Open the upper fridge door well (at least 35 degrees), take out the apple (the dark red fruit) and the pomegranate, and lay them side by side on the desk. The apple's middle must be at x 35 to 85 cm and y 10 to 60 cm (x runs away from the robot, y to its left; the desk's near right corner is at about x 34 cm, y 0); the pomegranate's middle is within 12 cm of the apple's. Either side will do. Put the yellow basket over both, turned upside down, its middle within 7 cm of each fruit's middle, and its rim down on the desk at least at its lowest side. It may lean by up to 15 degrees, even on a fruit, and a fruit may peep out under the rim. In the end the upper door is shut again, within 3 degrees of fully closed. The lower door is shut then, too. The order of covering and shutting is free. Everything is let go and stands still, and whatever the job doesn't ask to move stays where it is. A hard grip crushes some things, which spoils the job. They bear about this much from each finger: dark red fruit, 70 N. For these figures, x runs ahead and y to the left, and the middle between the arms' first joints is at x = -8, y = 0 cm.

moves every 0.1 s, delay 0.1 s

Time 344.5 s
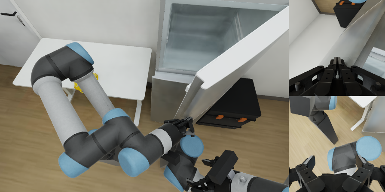C562 R547645254461589525574514566085 L546637299572544554431557545001

L487503518499502502499
L486503519499502503499
L486502520499502503499
L486502520499502503499
L486502520499502502499
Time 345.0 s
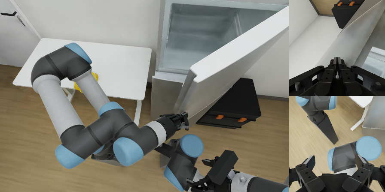C562 R547645254461589525574514566085 L542637305572547552431556546001

L489502516
L488502516499501502499
L487503515
L485503516499501502499
L484503517499501502499
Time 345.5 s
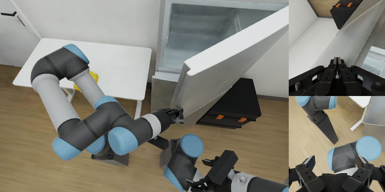C562 R547645254461589525574514566085 L538637310571549550430555546001

L483503517499501503499
L483503518499502503499
L482503518499502503499
L484502516499502502499
L485502517499501502499
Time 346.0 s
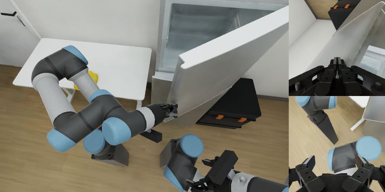C562 R547645254461589525574514566085 L533637315571551549430554546001

L487502518499501502499
L488503520499501503499
L488503521499501503499
L489503521499502503499
L489502522499502502499
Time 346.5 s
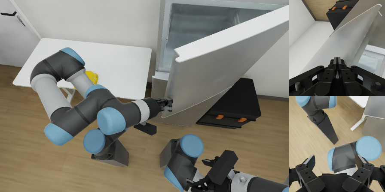C562 R547645254461589525574514566085 L529637320570553547429553546001

L489502522499502502499
L491502518
L491502518499501502499
L491502519
L491502520499501502499
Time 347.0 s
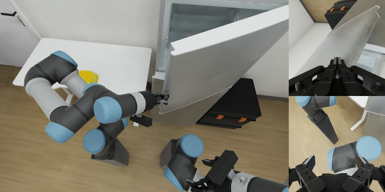C562 R547645254461589525574514566085 L526637326570555545429552547001

L491502522499501503499
L491502522499502503499
L491502523499502503499
L491502523499502503499
L493502519
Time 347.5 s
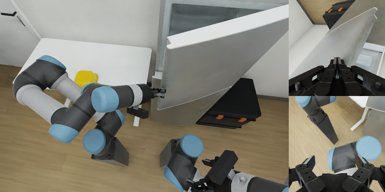C562 R547645254461589525574514566085 L523637333569558543428551547001

L494502519
L494503519499501502499
L494503521
L494503522499502503499
L494503523499502503499
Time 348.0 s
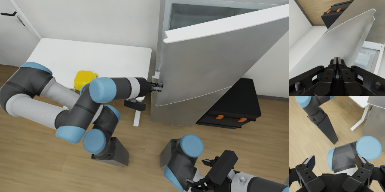C562 R547645254461589525574514566085 L520637339568560542427550547001

L494503523499502503499
L494502524499502503499
L495501520
L495500520
L496500521499501502499
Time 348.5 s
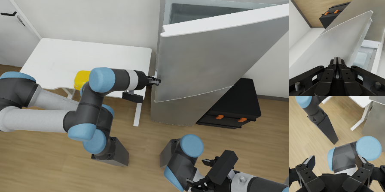C562 R547645254461589525574514566085 L518638345567562540427549548001

L496500522
L496500523499501502499
L496500524499501502499
L496500524499502502499
L496500525499502502499
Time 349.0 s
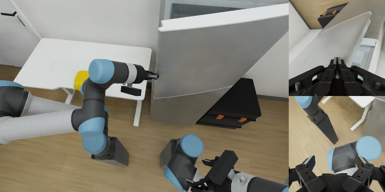C562 R547645254461589525574514566085 L516638352567564538426548548001

L496500521
L497500521499501502499
L497500521499501502499
L498500523499501502499
L498499524499501503499
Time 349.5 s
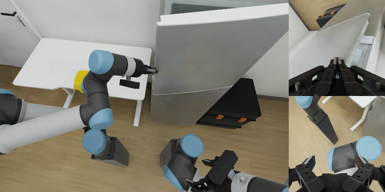C562 R547645254461589525574514566085 L515638358566566536426547548001

L498499525499502503499
L498499525499502503499
L498500525499502502499
L498500521
L499500521499501502499
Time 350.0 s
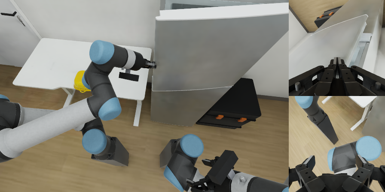C562 R547645254461589525574514566085 L514638366564568534426545549001

L499500522
L499500523499501502499
L500500524499501502499
L500500525499501502499
L500500525499502502499
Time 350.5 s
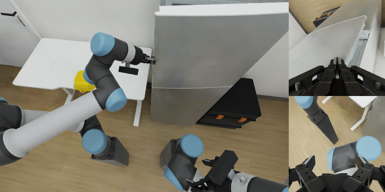C562 R547645254461589525574514566085 L513638372563570533425545549001

L500500525499502503499
L500500522499502502499
L500500522499501503499
L501500522
L501500523499501503499
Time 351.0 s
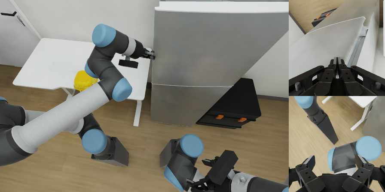C562 R547645254461589525574514566085 L513637379562572531425543550001

L502500524499501502499
L502500524499502503499
L502500525499502502499
L502500525499502503499
L502500522
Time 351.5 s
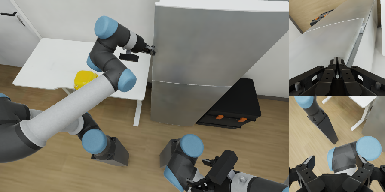C562 R547645254461589525574514566085 L513637386561574530425542550001

L501501516
L501501510
L501501505
L500501503
L498481490499500500524
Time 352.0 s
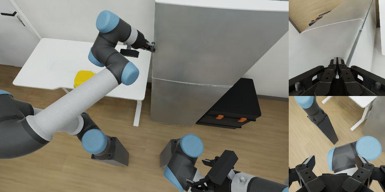C562 R547645254461589525574514566085 L514637391560575529424541551001

L496461478499500500524
L494441468500500500540
L493426461500500500540
L494439468500500500540
L495456477500500500540
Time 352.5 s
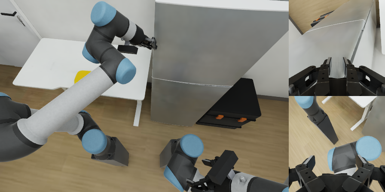C562 R547645254461589525574514566085 L513625385560575528424541550030

L497475486500500500540
L499487493500500500540
L500494496500500500537
L500497498500500500524
L501500499500500500513
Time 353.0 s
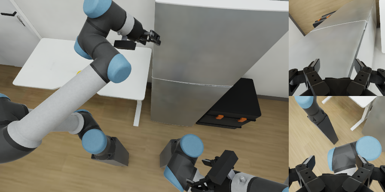C562 R547645254461589525574514566085 L512616380560575528424541550076

L501501500500500500506
L501502501
L500502501
L500502501
L500502501
L500503501
L500502501
L500502501
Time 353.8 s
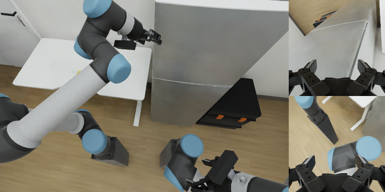C562 R547645254461589525574514566085 L512616380560575528424542550085

hold
hold
hold
hold
hold
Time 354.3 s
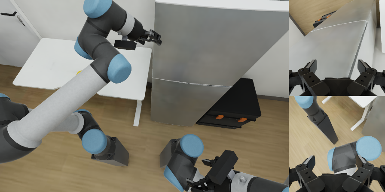C562 R547645254461589525574514566085 L512617380560575528424541550085

hold
hold
hold
hold
hold
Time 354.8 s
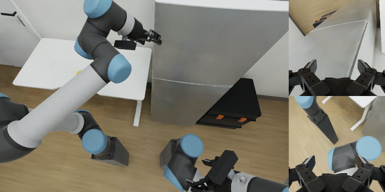C562 R547645254461589525574514566085 L512617380560575528424541550085

hold
hold
hold
hold
hold
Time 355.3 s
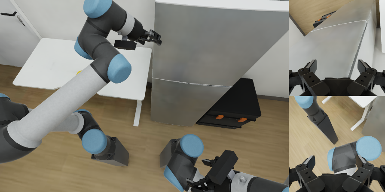C562 R547645254461589525574514566085 L512617380560575528424541550085

done
